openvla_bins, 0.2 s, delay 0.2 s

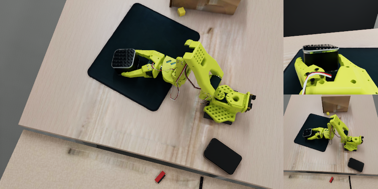R -28 -108 866, -86 -42 30, 49 -82 28, 66. Camera 825, 0 -32 -95

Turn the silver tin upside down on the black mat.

129 129 130 124 135 126 142
